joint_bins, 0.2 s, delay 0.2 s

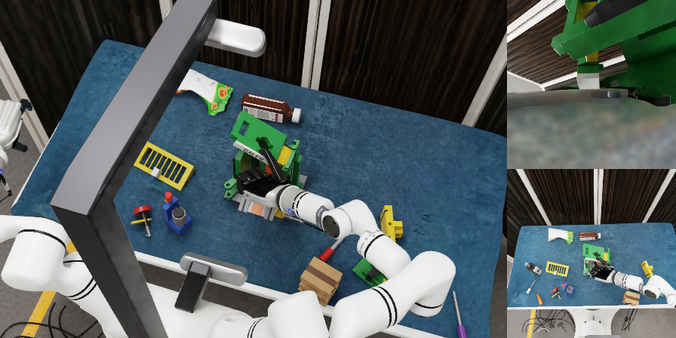R joints 40 -85 50 -98 89 21 4, 446 -10 222, 88 41 26, 4 47 -88, 18, tips -14 82 137, -25 117 137, -27 81 80, -45 84 77, -63 89 72. L joints 8 -45 -22 -119 71 74 30, 316 492 271, 45 -10 -89, 88 20 42, 78, tips 12 57 144, 24 149 142, 30 85 81, 49 88 78, 67 93 74. Camera -295 -242 1502, 47 16 -87, 31 -95 0

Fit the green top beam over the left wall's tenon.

126 128 129 129 133 129 121 0 128 128 128 128 128 128 128 128 128 128 128 128 128 128 128 128 128 128 128 128 128 128 208 128 128 128 128 128 128 128 128 128 128 128 128 128 128 128
